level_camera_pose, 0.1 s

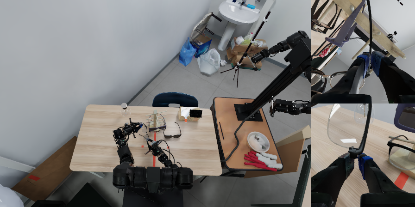R -33 1265 440, -62 14 77, 78 -2 63, 5. L -76 1165 529, 83 22 52, -19 -76 62, 3. Camera 1362, 2 85 53, 100 -3 0
R492816360438514577578498563005 L481791382583522552481424562003

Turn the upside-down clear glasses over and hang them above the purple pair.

R492816360438514577578498563000 L481791382583522552481424562000
